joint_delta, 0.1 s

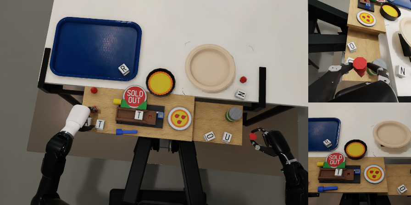R joints 1 -51 -8 -12 -1 0 29, 371 -328 119, 18 71 -68, 96 2 27, 25, tips 0 101 182, 1 141 180, -8 100 123, -30 101 120, -51 110 120. L joints -8 44 5 -17 38 -5 -47, 384 331 71, 5 -45 -89, 100 -3 7, 56, tips 13 99 186, 12 167 185, 14 106 127, 37 110 123, 59 116 121. Camera 226 54 1233, 22 2 -98, 9 -100 0

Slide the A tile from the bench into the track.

R500500500500500500500484t500499500i500500500 L523519521537479462527506t500500500i500499500
